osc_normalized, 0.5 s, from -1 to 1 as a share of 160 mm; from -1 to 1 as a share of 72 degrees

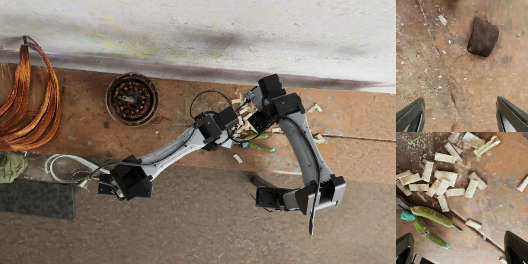R 303 -188 126, -2 -1 -100, 71 -71 0, 88. L 227 16 91, -1 1 -100, -98 18 1, 70. Camera 189 32 1110, 4 1 -100, 8 -100 -1

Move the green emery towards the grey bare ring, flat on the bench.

[0.000, 0.000, 0.000, 0.000, 0.000, 0.000, -0.79, -0.189, -0.156, -0.093, 0.001, -0.004, -0.124, -0.43]
